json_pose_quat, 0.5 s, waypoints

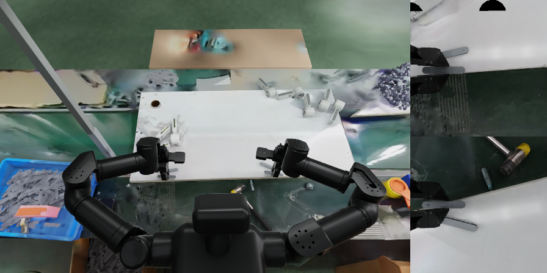R 396 -318 37, 0 0 -100, 98 -22 0, 15. L 391 228 36, 0 0 -100, -100 6 0, 15. Camera -98 33 1222, 52 0 -86, -2 -100 -1
{"right": {"position": [0.396, -0.318, 0.037], "rotation": [0.001, 0.781, 0.624, -0.001], "gripper": 0.015}, "left": {"position": [0.391, 0.228, 0.036], "rotation": [0.002, 0.685, -0.729, 0.000], "gripper": 0.015}}

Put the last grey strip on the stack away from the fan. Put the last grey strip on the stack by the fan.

{"right": {"position": [0.408, -0.307, 0.037], "rotation": [0.000, 0.827, 0.563, 0.003], "gripper": 0.000}, "left": {"position": [0.398, 0.226, 0.037], "rotation": [-0.001, 0.737, -0.676, 0.002], "gripper": 0.000}}
